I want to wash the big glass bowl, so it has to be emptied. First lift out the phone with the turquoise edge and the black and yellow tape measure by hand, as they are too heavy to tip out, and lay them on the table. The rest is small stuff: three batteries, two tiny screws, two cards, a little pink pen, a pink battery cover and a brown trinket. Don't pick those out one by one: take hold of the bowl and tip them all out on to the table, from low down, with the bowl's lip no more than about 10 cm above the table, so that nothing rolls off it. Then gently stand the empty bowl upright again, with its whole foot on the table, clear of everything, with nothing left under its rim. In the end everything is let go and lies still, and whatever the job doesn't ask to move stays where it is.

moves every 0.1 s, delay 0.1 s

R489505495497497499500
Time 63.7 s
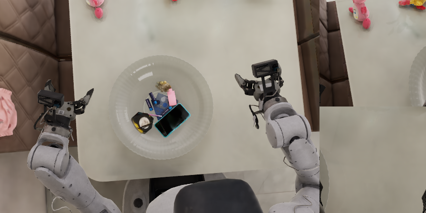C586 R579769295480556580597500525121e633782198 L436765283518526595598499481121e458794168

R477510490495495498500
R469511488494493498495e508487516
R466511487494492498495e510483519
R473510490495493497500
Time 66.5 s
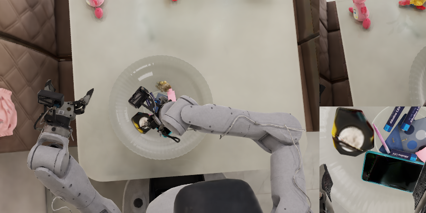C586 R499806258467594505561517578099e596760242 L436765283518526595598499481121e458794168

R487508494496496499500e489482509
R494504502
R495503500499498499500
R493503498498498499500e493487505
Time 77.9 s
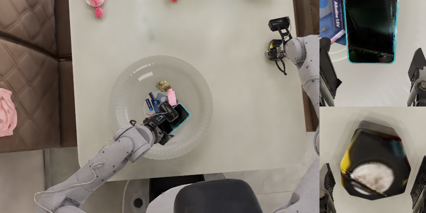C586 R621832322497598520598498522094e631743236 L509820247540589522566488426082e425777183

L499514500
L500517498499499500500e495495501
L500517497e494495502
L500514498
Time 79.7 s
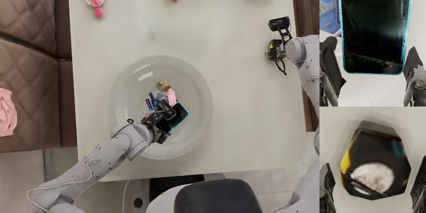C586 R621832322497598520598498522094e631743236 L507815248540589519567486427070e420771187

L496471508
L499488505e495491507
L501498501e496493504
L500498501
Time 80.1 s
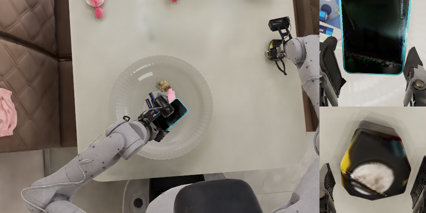C586 R621832322497598520598498522094e631743236 L505806250540589521567487427070e418767191

L501498501
L501498501
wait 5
R500491500 L490500508500498500490
R500481499 L480500516500496501490
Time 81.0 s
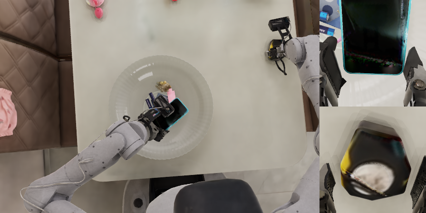C586 R621832322497598520598498522094e631742235 L505805250541589521567487427070e417766191

R498476499501500502500 L470501523501494502490e485481500
R495476497502500503500 L469500524501494502490e484478501
R495480496501501503500 L470501522501495503490
R491482493501501504500 L472501522501495502490
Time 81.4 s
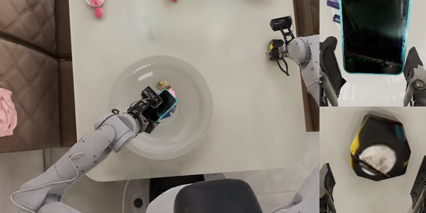C586 R620824320495598520597500522094e635739233 L495805258537589524572488432070e413761191

R487483489501502505500 L471500523501494502490
R485484487501502506500 L469500524501494502490
R483486485501502507495 L470500524501494502490e492485501
R481488483501502508495 L469500524501494502490e492485502
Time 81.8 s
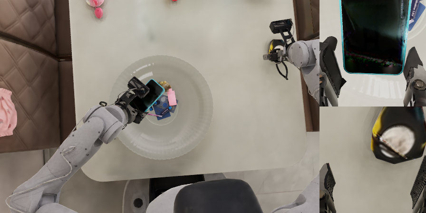C586 R614819315489597520598507520093e641737229 L484805267534590528577491437070e411757190

R481489482502502508500 L469500524502494503490
R480491479502502509500 L469501523501494502490
R478493477501502510500 L469500524501494502490
R479493477500503509500 L469499524501494502490
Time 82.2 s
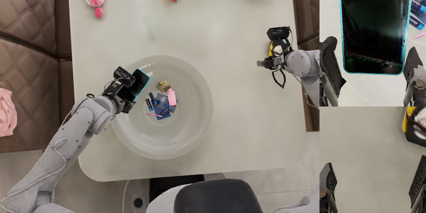C586 R605815307477595522597519517090e647737222 L472805275529590532582494443070e409754191

R479493477500503509493 L470500524502494502490
R477493477501502509493e512505479 L469501525502494502490
R479494478501502509500e511505480 L470501523501494502490
R477494476501503510500 L472506523501494502490e501496506
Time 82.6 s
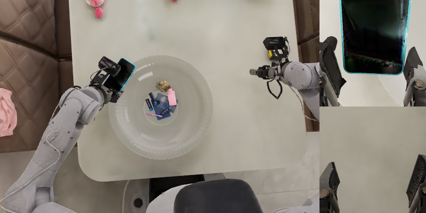C586 R596812298466591524594532514084e652738215 L461806284524590535586496450070e409753192

R476493474501503510500 L472512522501493502490e502498506
R479493477500502508500 L475513517501494502490
R480494478500503508494 L479518515501495502490
R478493478501503509494 L480525516501495502490
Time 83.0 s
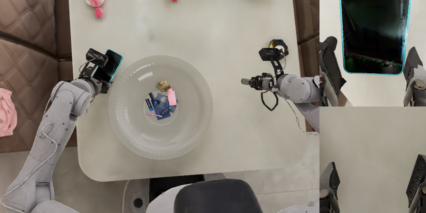C586 R587810289455585526589544511082e656738207 L451810292519590539590499457070e410753194

R479494477501502508500 L482527513500495502490
R479493477501502509500 L484527510500495502490
R476493475500503510500 L485529509500496501490
R480494477500502508500 L486527507500496501490
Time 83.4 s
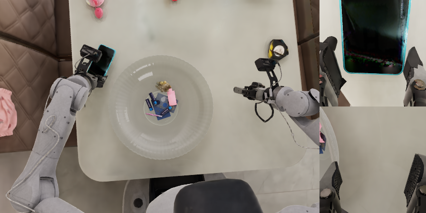C586 R577807280445578529583556508078e658737201 L444819298514590542593502463070e413756197

R479494477500502508492 L489525505499497501490
R477493476501503510492 L492523504
R479496478500502508495 L493519503500499501490
R483498481500501507494 L494514502
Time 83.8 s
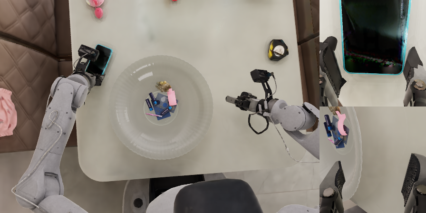C586 R569804272436570531575566505071e660736196 L440828301512590542594503466070e415758198

R485497485500501506494 L497512500
R488498486500502505500 L497510499
R489497489500502504500 L497508499
R492498491500501503500 L497506499
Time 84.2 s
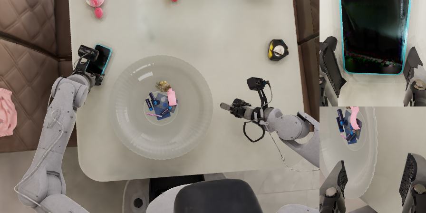C586 R563803266431565533569572504065e661735194 L439832301512590543594503467070e416760199

R493499494500500503493 L498505499499500500515
R494500495500500503493 L499503499499500500515
R494500496 L499502499499500500513
R494499495500501502500 L499501499
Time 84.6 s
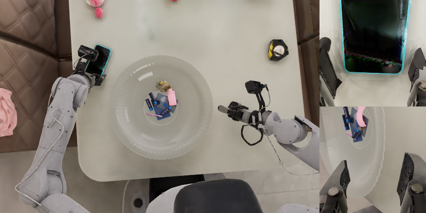C586 R560802264429562534567574504059e661735194 L439833301512590542594503467083e417760199

R494499496500501503500 L498501498
R494499495 L499501499
R497500497
R498500498
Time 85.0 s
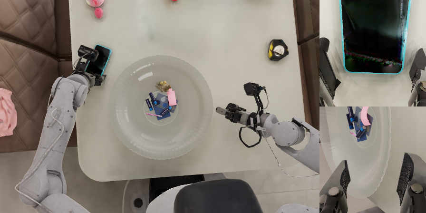C586 R558802263427560534564576503058e661735194 L439833301512590542594503467084e417760199

hold
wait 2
L500491496500499499500
L501482492500499497500
L500475482499497493500
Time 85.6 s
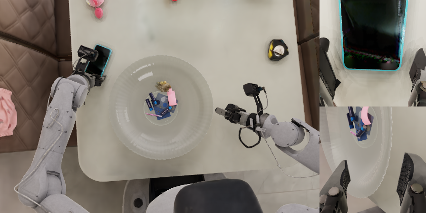C586 R558802262428560534564576503058e661735194 L439831300513590541595501467084e415759197

L500473472498495490500
L500473462498494488493
L501473456497493486493
L501475452496493484492
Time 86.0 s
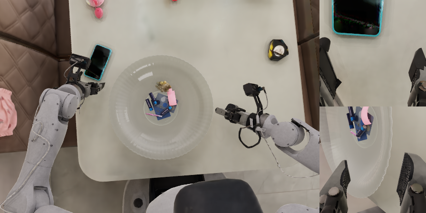C586 R558802262428560534564576503058e661735194 L441820288525588541596485475081e408753187

L501475453496493484500
L499479458497494487494e484463463
L499482463497495490495e488458470
L501485466497495490500
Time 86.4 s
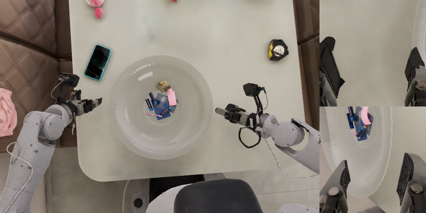C586 R558802262428560534564576503058e661735194 L442809272540582541591463485073e401738172

L500486466497495490500
L500486465496495490500
L499489466495496492500
L503493469495495490493
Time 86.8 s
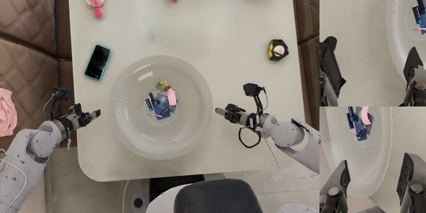C586 R558802262428560534564576503058e661735194 L444801260551575542585447492071e399714167

L507493475496494487493
L505496484497496492495
L508502495498496493495
L513503501498496491500
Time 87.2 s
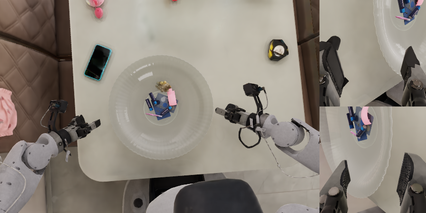C586 R558802262428560534564576503058e661735194 L447799252558569542576436500064e401703167

L514505501498496491500
L509504501499497494500
L507504501499498496500
L506504502499498497500
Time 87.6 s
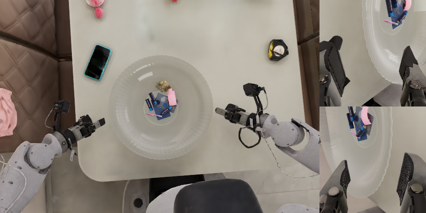C586 R558802262428560534564576503058e661735194 L451800252563564544569428504061e400707167

L506504503499498496500
L506503503499499496500
L506504503499499497500
L504503502499499498500
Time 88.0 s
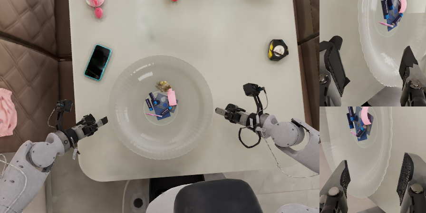C586 R558802262428560534564576503058e661735194 L454801254566561545565425506061e399711167

L502502500
hold
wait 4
R495508502 L505508504
R490517505500501501500 L510516508
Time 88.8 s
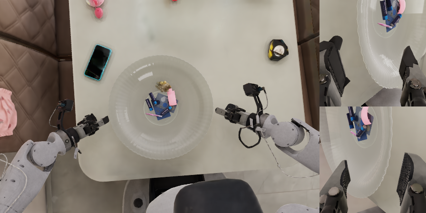C586 R558802263428560534564576503058e660736194 L455803254566560545565424507061e399715167

R485525506 L515522511500500499495
R483529507 L517524513501499499495
R481525507500499500486 L518520514501499499486
R482520507500499500486 L517514513501500499488
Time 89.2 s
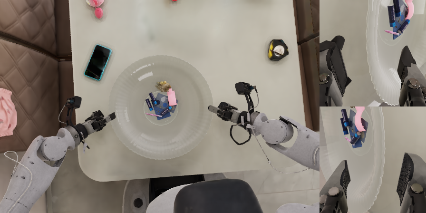C586 R552811265427559535564577503056e657742201 L460812258566561545564424509054e399730166

R484514507500500501483 L514510512501500499484
R487512506500500500490 L512509510501500499490
R493506503499500500460 L507505505500501500460
R497502502500500500463 L503501502500501500462
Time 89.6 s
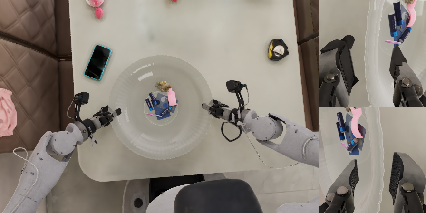C586 R546817267427559535564577503031e654747207 L465817262566560545564423508031e401741167

R501501502500500500476 L500499501501500500475
R500497501501500501494 L501497501501500500493
R500496502501500501494 L501497502501500500493
R500496502501500501494 L501497502501500500493
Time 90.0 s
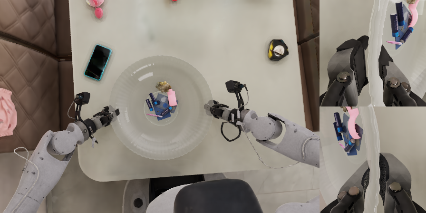C586 R547818267428560535564577502007e654747207 L465817262566560545564423509008e401742167

R500490502 L501491502
R500484502 L500486502
R499474503 L500476502
R499467505 L499470503
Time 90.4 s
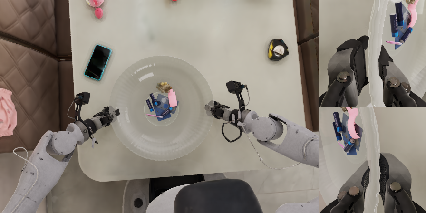C586 R547816266428560534564577501007e654746206 L466814261566560544564423509007e400740167

R499475505 L499479503
R499486505 L500491503
R499493503 L500499501
R499494503 L499499501
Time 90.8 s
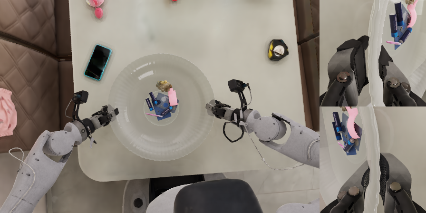C586 R547810267428560534564577502007e655744205 L466808262566560545564423508007e399735167

R499494504 L499499502
R499494503 L499499502
R499495503
R499496502
R499498502
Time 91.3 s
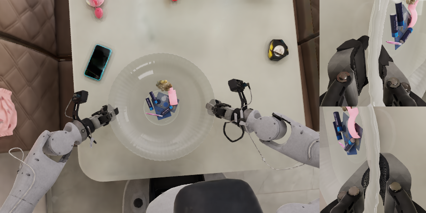C586 R547809267427559535564577502007e656744205 L465808262566560545564423508007e399735167

R499499501
R500499501
hold
R498498513504500500494 L498498511504500500493
R495496525508500500494 L496496523508500501493
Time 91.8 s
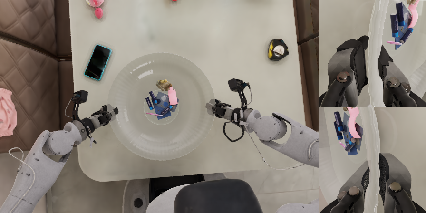C586 R547808268427559535564577503007e655744206 L465808263566559546564423508007e400736167

R493495534510500500494 L494494533511500501493
R493495537511500501494 L493494536511500501493
R494496531510500501494 L494495531510500500493
R494495531510501500494 L494494531510500500493
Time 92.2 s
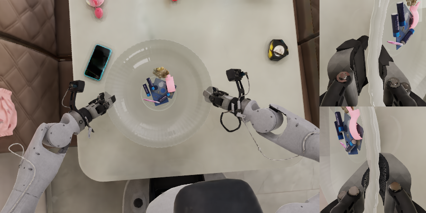C586 R544806280426553543563577514006e652747211 L462806275565554554565424497008e402745170

R494495535511501500494 L494494534511500500493
R494495534510500500494 L495493534511500501493
R494496535510500501494 L494494533510500501493
R494496536511501501494e486514512 L494494535511500500493
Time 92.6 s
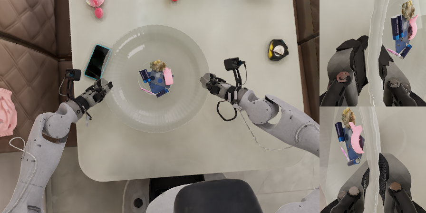C586 R541804293426545550562574525006e648750216 L460805288565546561566426486008e405753175

R494495534511501500494e486514511 L494494533511500500492e515522517
R494496534510501501494 L495494533511500500492
R494496537511501501494 L494494535511500500492
R494496535510501501494 L494493534510500500492
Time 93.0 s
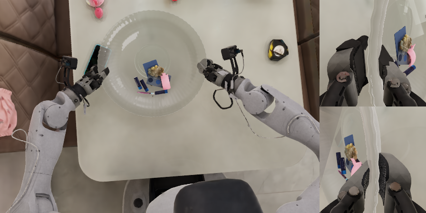C586 R538803306425536555561570537006e642754221 L457803301564537567567430474008e411761182

R494494536511501501495 L494492534511499500492
R494492538513501501495 L494491536513499501492
R496493529510502500495 L496492527510500500492
R496492520510502500495 L497492519510500500492
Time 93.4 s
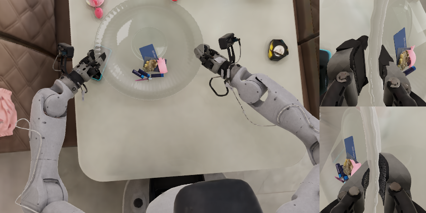C586 R535801319425526560560565547006e635757226 L454801314564527572568436464008e417765191

R497491516512501501494 L497490515512500500492
R499491508513501501494e495509499 L499490507513500501492
R501492499512501501494e500509494 L501491498512500501492
R501492494511501502494 L501491492511500500492
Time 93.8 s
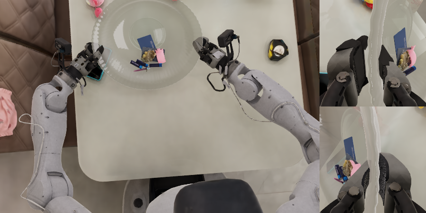C586 R534797323425515564560556557006e632759227 L453797319564515576569444454009e420767195

R501491493511501502494 L502490491511500500492
R501489493511501501494 L501488491512500500492
R501489492511500501494 L502488491512500500492
R501489492511500501494 L502488492511500501492
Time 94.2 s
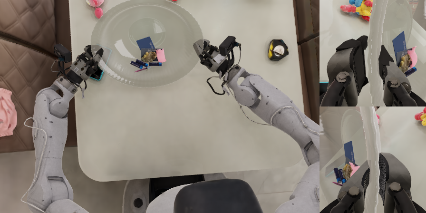C586 R535792320425502566559547566006e633761225 L453793315563503577569453445009e420769192

R501490492511501501494 L502488492511500501492
R501489492512501501494 L501488493512500500492
R501490493512501501494 L501489493512500500492
R501490495511501501494 L501490495511500500492
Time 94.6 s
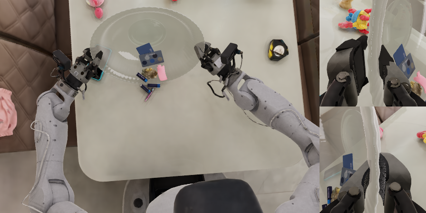C586 R535787317425490565559536573006e634762224 L453788313563491577570464438009e420770189

R501491497511500501494 L501490496511500500492
R500490498512500501494 L500490498511500500492
R500490499512501501494 L500489499511500500492
R500487500511501502495 L500485501512499501492e500496508
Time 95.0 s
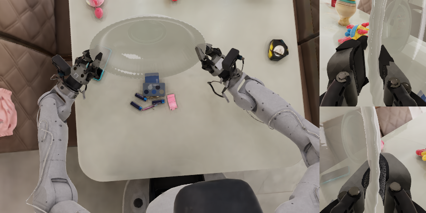C586 R535783316424479562558524578006e633763224 L453783311564479574570475433009e422772190

R500483501511501502495 L500482502512499501492e498493510
R499479503511501501495e494505501 L500478503512500501492
R499475505512501501494e494504502 L499474505512500500492
R500478504510501502495 L500477505510500500492
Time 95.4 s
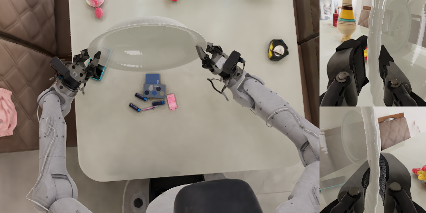C586 R535776316425468558558512581006e631764225 L453776311565468570570488430009e423771194

R501482503508501502495 L501481505508499500492
R500488503505501501495 L500488503505499499492e497493506
R500493502 L500493502e496494503
R499498500 L499497501
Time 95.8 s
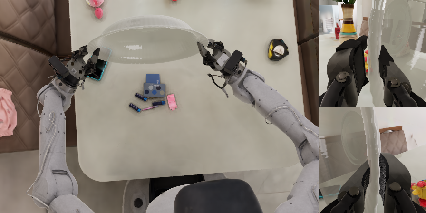C586 R535771317426463555558505581006e630764226 L454771312565463567570494429009e423769197

L500497501
R499498500 L500497501
R499498500 L500497501
L500497501
L500498500
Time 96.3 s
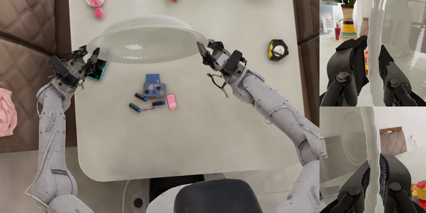C586 R535771317426462556558505581006e630764226 L453771313564463567570494429009e423769197

hold
hold
hold
hold
R509504494495499500494 L509503494495500500492
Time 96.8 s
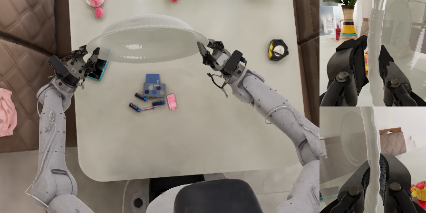C586 R535770317426462556559505581006e630764226 L454771313564462567570495429009e422769196

R518507488490499499494 L518506488490500500492
R527512482487500499494 L528510480487501500491
R530514479485500498494 L531512477485502500491
R525512482488500498494 L526510481488502500491
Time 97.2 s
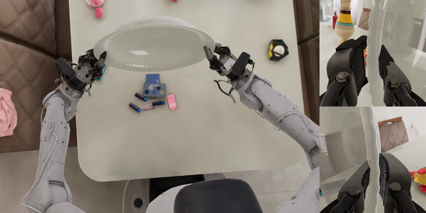C586 R542772313426470560558516580006e638761221 L460773309563472573571483432009e418769188

R526510482488500498494 L526508481489502499491
R529512481486500499494 L529510480487501499491
R527512482488499499494 L528509480488502500491
R527512482487499498494 L528509479488502500491
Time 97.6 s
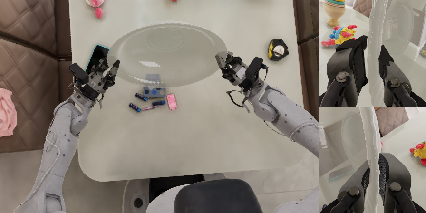C586 R552776307426482564558530576006e648754212 L471777302563484576571470436009e414767179

R529513480485500498494 L530510478486501500492
R527512481487500498494 L528509480488502499492
R528512481487500498494 L528509480488502499491
R530513479486500498494 L530510479486502500492
